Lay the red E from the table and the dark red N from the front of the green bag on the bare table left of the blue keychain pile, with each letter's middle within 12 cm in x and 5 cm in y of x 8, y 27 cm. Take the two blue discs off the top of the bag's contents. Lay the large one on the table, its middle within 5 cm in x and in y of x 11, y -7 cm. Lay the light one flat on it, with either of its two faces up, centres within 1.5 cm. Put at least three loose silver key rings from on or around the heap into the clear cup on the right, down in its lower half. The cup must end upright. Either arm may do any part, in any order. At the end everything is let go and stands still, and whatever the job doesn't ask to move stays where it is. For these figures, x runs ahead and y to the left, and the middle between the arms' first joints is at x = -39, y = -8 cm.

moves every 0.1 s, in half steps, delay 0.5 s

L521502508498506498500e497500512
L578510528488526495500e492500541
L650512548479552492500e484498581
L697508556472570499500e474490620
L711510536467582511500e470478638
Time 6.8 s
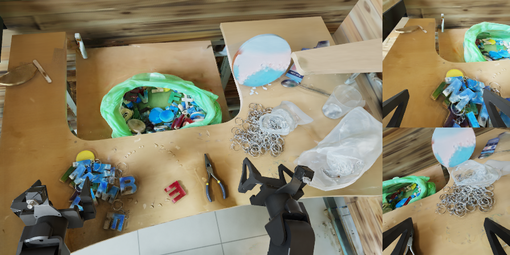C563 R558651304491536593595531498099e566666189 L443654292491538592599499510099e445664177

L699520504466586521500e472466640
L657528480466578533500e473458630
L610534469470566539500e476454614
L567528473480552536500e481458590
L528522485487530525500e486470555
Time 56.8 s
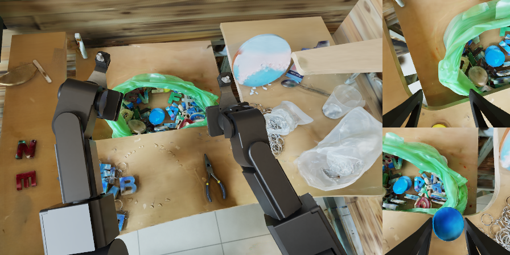C563 R531654338483580558596501528043e585639251 L462652341502590544598507482062e461639246

R505510494e510494501 L561546516493510489500
R504508496e512492503 L559564512493506493500e493484513
R506502501 L560572506492506497500e491484513
R498498502 L530554497491506505500
R496498502 L515548495492502503500
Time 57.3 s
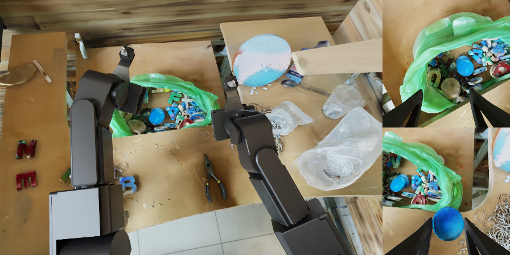C563 R534655336483579558596501527043e589639249 L477654348520588542595492470062e462633251

R496498502 L512542503
L512548499
L511546495
Re509488507 L509538495
Re509488509 L505528494e487492507
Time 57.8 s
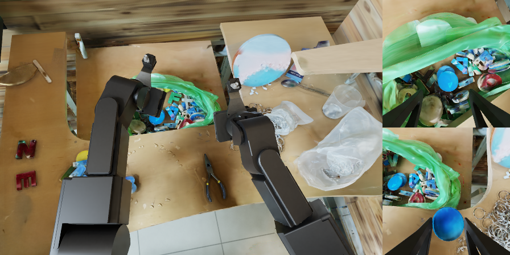C563 R535656336483580558596501526043e590639249 L488664350525588541594488468062e462630253

R508494505 L502524496e485492507
R505488509 L492526497499502506500
R504492504 L488528497
R504496502 L488528495
L491528493496498504500
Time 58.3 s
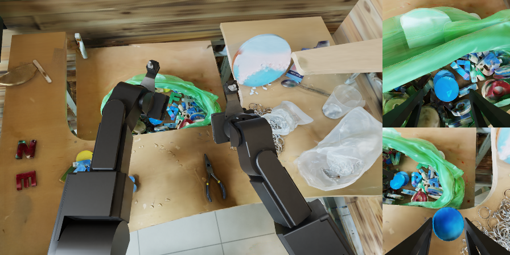C563 R533658334483581557596501528043e590639249 L491671351527588539594486468062e461628255

L490520495
L492514495e489492505
L492510497e489492505
L486512497497502506500
L488510497
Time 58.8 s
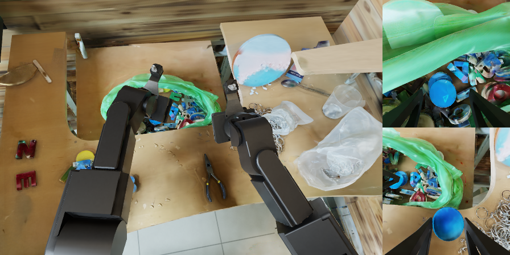C563 R534657335483580558596500527043e591638250 L492674351526588540594487468062e460627255

L488510497
L490508497
L494504499
L498502500
hold
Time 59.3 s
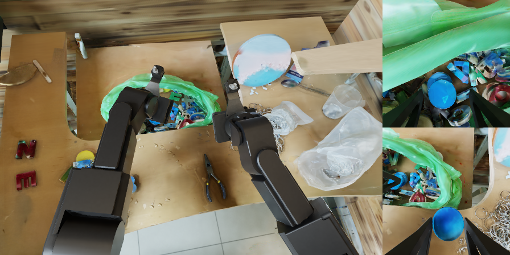C563 R535656335483580558596501527043e591638250 L492675351525588539594488467062e460626256

hold
hold
L500510498501498490500
L498520496502498484500
L495526491497498488500
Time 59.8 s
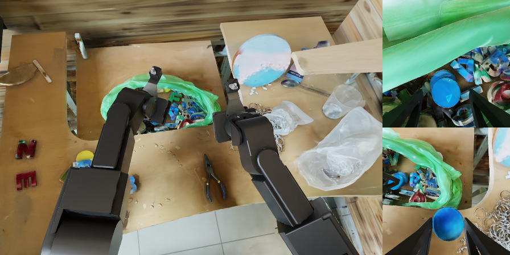C563 R535656335483580558596501527043e591638250 L491676350525589539594488468062e459626256

L497528490495498491500
L505526488497498490500
L505524490499498490500
L501524490499498492500
L501526488496498496500
L505526488
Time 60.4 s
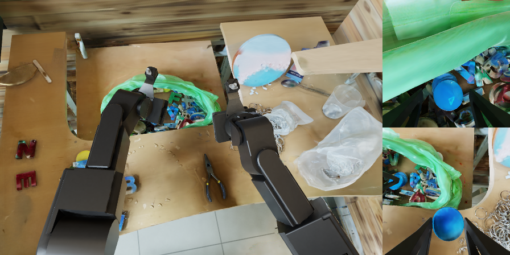C563 R535656335483580558596501527043e591638250 L490678351531586540593482468062e457626256

L505520488
L505516488e494500499
L505512490e494500499
L495518489497502506500
L499514492
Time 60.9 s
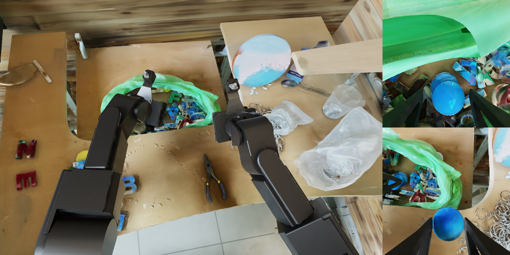C563 R534656335483580558596501527043e591638250 L490680351534584542592479468062e456626256

L501512492
L503512492
L503512492
L503508494
L502504498
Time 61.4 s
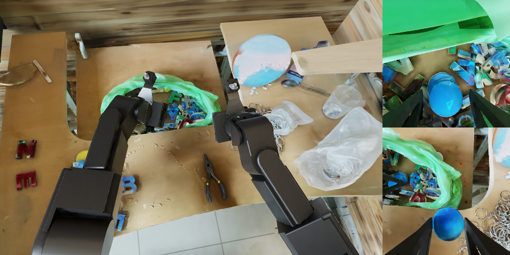C563 R534656335483580558596501527043e591638250 L491681351535584541592478468062e455626256

hold
hold
hold
hold
L502502500
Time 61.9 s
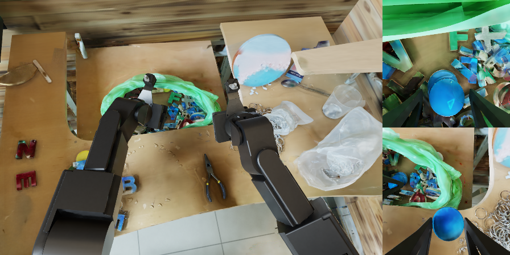C563 R534656335483580558596501527043e591638250 L491682350535585541592477469062e456626256

L502504498
L502506496
L502504498
L502504498500502500495
L502504496498502500495
L502504496498500500494
L504502498500500500494
L502502498500502500494
L502500498500502500494
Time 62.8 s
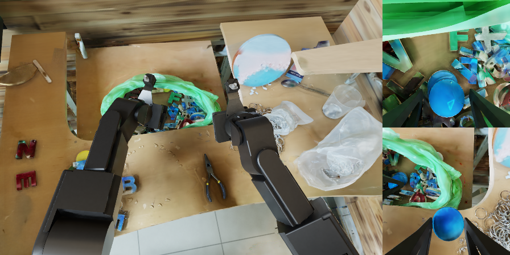C563 R534656335483580558596501527043e591638250 L491682350535584541592477469059e455626256

L502500498500500500494
L502500500500500500494
L500500500500500500494
L500500500500500500495
L500500500500500500507
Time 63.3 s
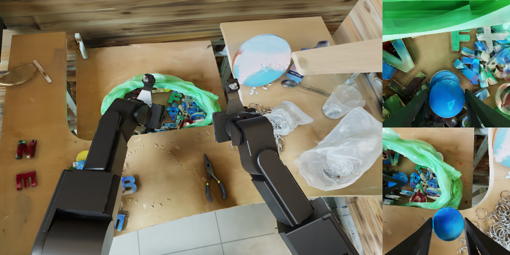C563 R534656335483580558596501527043e591638250 L491683350535584541592477469047e455626256

L500486500
L500470502
L499450506
L499430512
L500424520508498499500
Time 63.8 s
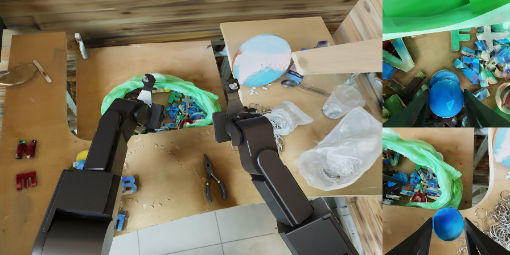C563 R534656335483580558596501527043e591638250 L491683350535584541592477469046e455627255

L500434518508498499500
L499460512506500497500
L499474512506498497500e490496501
L499486508
L497488506506502505500
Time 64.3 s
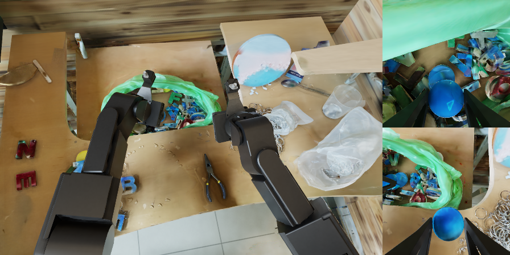C563 R534656335483580558596501527043e591638250 L490675349534586538592477469046e455628254

L491486507
L491488507
L491494505
L494498501
L498496502
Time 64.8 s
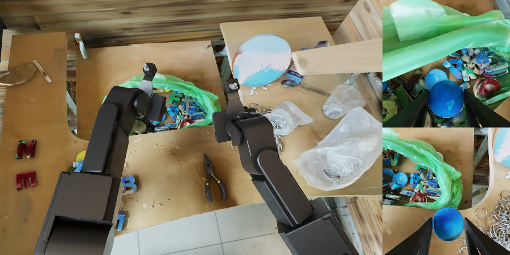C563 R534656335483580558596501527043e591638250 L492671349536585538592475469046e455628254

hold
hold
hold
hold
hold
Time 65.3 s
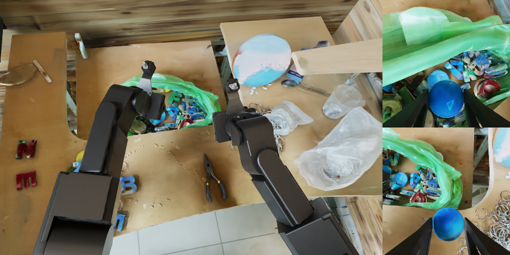C563 R534656335483580558596501527043e591638250 L491669350536584540592476469046e455629254

L500484482
L502466464
L509462449508500501500
L514462441512500503500
L518464442512502503500e493552449
L526474440514504505500e487544450
L518484438517506512500
Re507490507 L519498428515504512500
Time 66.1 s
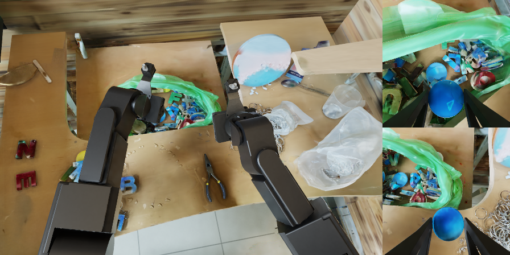C563 R534656335483580558596501527043e591638250 L491666343534586539592478469046e455635248

Re509488507 L517498451510502505500
L519494454512504505500e477520467
L516494445513502509500e472520461
R496502498 L519500434513506511500
R496502498 L519522448508504505500
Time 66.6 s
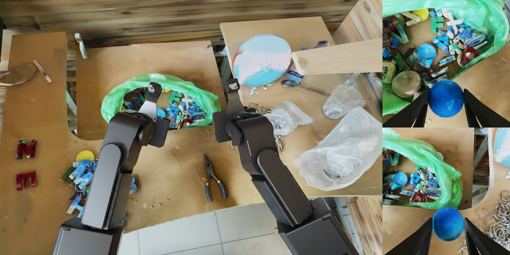C563 R534656335482580558596502526043e591637250 L494664327527584547593489466046e454647235

R496502498 L513524467504504500500
L499526486e481504488
L499528494e478500496
L500522496
Re507488507 L502518498
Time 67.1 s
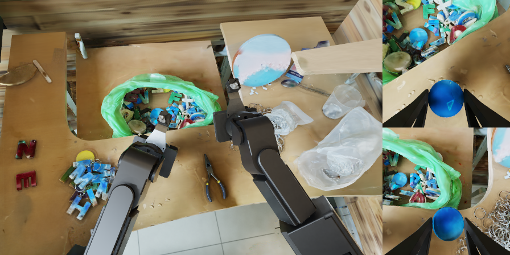C563 R535656335483580558596501527043e592636251 L498666313522582553593499463046e450654225

Re507488507 L504514496
R506496503 L502516496
L502514496496500498515
L502512496496500498515
L502512496496500500509
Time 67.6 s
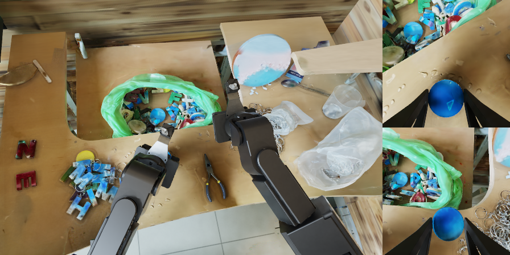C563 R534657335482580557596502527043e592636251 L498668312521580556593501463046e448655222

L502512496
L502510498
L502506498
L500486498
L498468500
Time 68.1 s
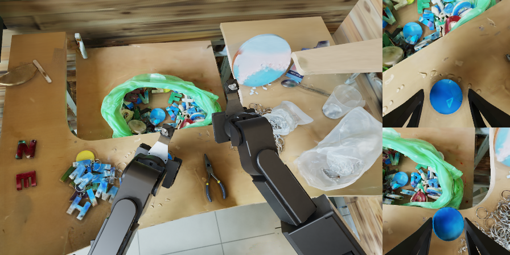C563 R534656335483580558596501527043e593635252 L498669312522580555593501463059e448655222

L487442509504494498500
L476418516510488497500e481484524
R489504487 L459414528517478496500e482484522
R477504471 L444416536520472500500
R477508473 L466446523514482499500
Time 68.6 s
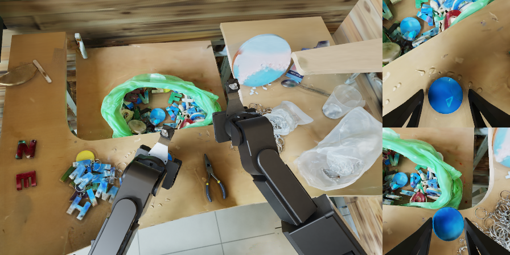C563 R535656335483580558596501527043e593635252 L497670310521583552593500463059e448655222

R464516458 L472456521512486497500
R456528439 L457456528512480499500
R435532425494496501500e480526484 L447454531512478499500e486486519
R429528424494494501500e475524487 L440456534510478499500e480484520
R437520429498494500500 L430464537510478503500
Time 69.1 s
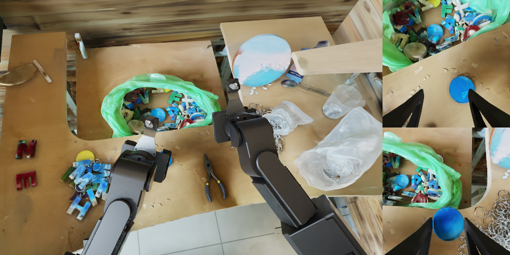C563 R533653334484578560597500526043e593635251 L489660313513580559598500479059e446654224

R437524425496496502500 L426470539510476503500
R452526443494494501500 L451478529506486501500
R451524451496494504500 L447480529506484503500
R451524447e475516493 L434478535508478503500
R438530433494496501500e467518493 L424476538508476503500
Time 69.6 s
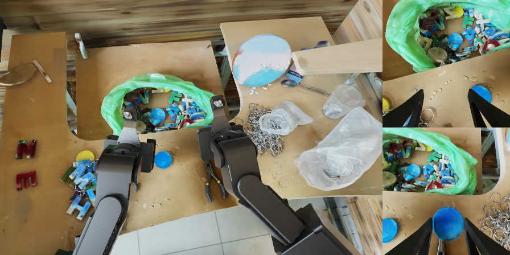C563 R525655322486578561597499524043e590638250 L477655318503577564600499497059e444653225

R453524451496494500500 L445478529506484503500
R458524463496496502500 L464480520504490502500
R463528466 L470480519504492502500
R456532461494496501500 L466476521506490503500
R461534464494498501500e476510496 L468476519506490503500
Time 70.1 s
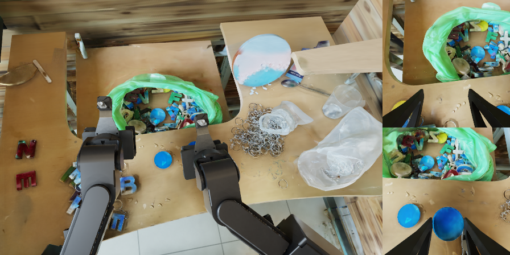C563 R514658311486579560597498525043e585642248 L464654323492575566599499512059e442651226

R475530473e482504500 L474478517504494500500
R480522482496498498500 L480478516504496500500
R481518486 L482478514506496503500
R480520484 L489480511506498503500
R480522484 L491480509
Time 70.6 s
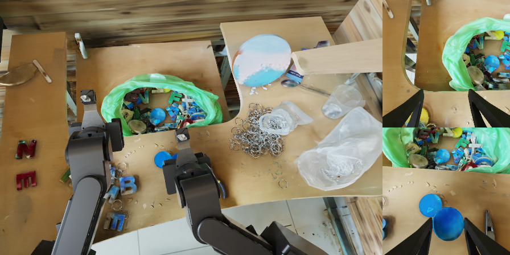C563 R507660305484578560597501525043e579644248 L458654325488575565598500519059e440650227

R481522486e485498507 L493482509
R481524486e487496509 L493482509
R487522491494498495500 L493482509
R496510504 L493488505
R496508504 L496494502
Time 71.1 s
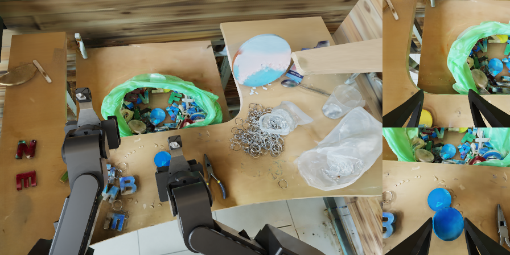C563 R503661303483578560596501526043e577644248 L457654326487574566598500520059e440650228

R496510502
R496510502
R496510502
R496508500
R498504500
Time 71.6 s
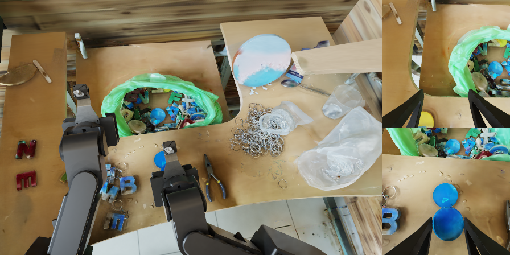C563 R501663301483579559596501527043e576644249 L456652327486573567598500521059e440649229

hold
hold
hold
hold
R495502508
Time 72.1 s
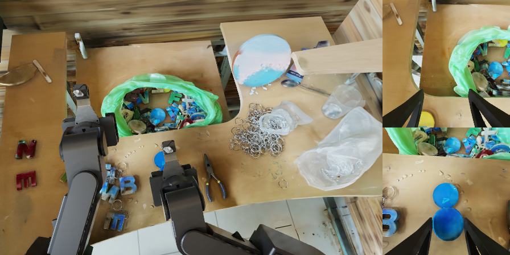C563 R501664301484580558597500526043e575644249 L456652327486573567598500521059e440649229

R492502517
R486500537
R485498551
R491504549
R498514538
R502524518
R505522509e502498502
R504516502e504498502
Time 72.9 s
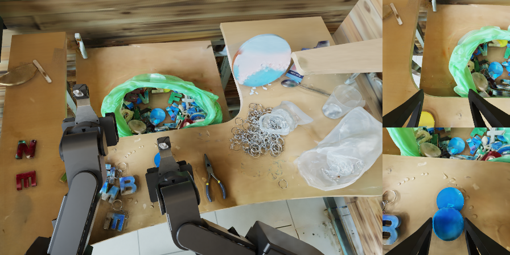C563 R497665306483580557596501527043e573643250 L456652327486573567598500521059e440649229

R506510503
R506506503
R506504501
R506504501
R504504500
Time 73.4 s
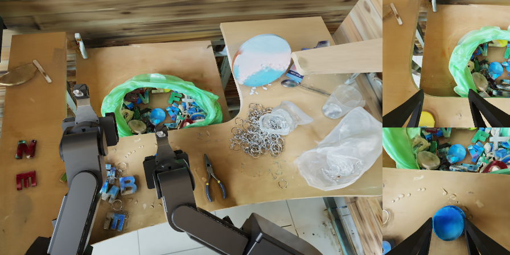C563 R496669311483580557596501526043e570642252 L456652327486573567598500521059e440649229

R506504501
R506504501
R504502500500500498514
R502502498500500498509
hold
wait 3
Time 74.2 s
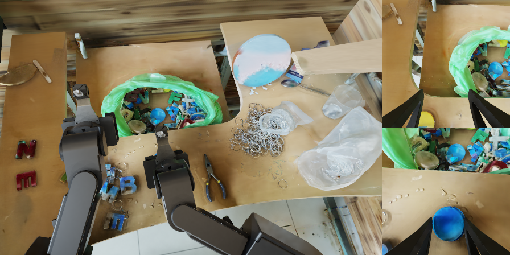C563 R496669311484580558597501526047e570642252 L456652327486573567598500521059e440649229

R500486500
R500472500
R513448509502504502500
R531434513504508502500
R550444523504512502495
R561466528502516502495
R567480529500520504494
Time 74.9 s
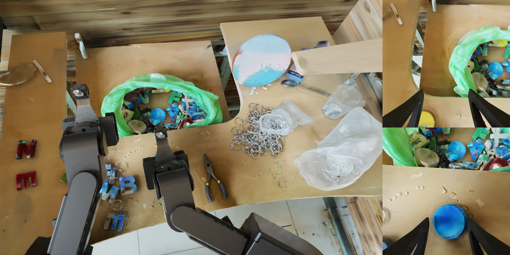C563 R497669310485581556597500526052e571641253 L456652327486573567598500521059e440649229

R564484541500522502494e531474515
R559488550500524502494e522470522
R558490558500522498494
R543506535496516500494
R548510537496520500494
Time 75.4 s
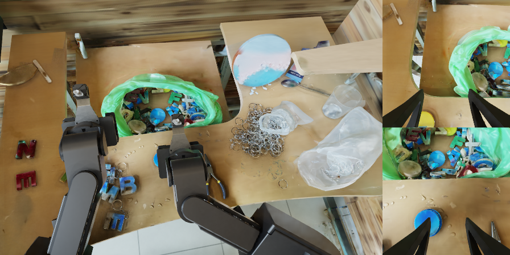C563 R510661316493583556599501511045e576636257 L456652327486573567598500521059e440649229

R555506548496522500494
R562504559496526500494
R546500541498520500494e506476517
R542504539498518500494e504476517
R551502548498520498494
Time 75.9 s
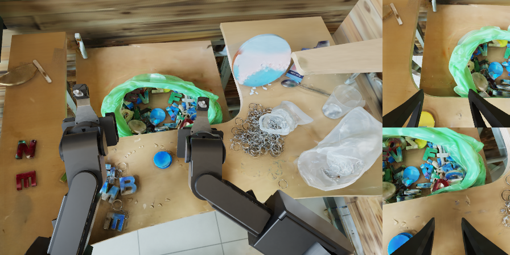C563 R520661325501583556600501497034e579632260 L456652327486573567598500521059e440649229

R561510551494524499494
R544506537496518500494
R540506524498514500494
R531508515498510502500
R533510513498508502500
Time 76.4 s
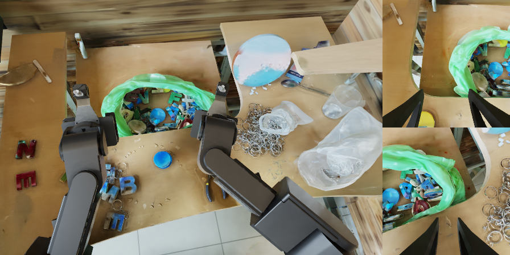C563 R531662336511584553598500480023e579628263 L456652327486573567598500521059e440649229

R529506513500506502500
R523504508500506502500
R521504506498506502500
R522506502
R524504502
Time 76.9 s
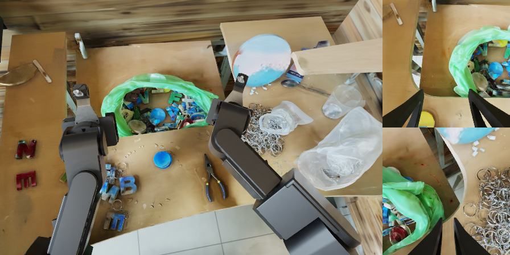C563 R541664343517585550595499469015e579626264 L456652327486573567598500521059e440649229

R524504500
R522508496
R519510494
R513504495
R507506495
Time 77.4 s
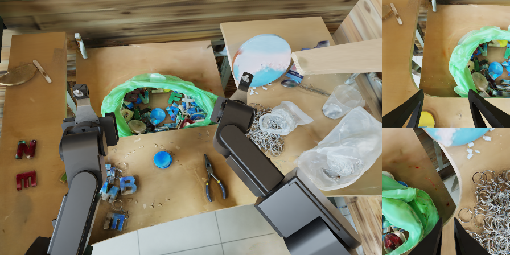C563 R545665344518585549594500467015e580626264 L456652327486573567598500521059e440649229

R503506494
R503508494
R503508494
R503506494
R503508494
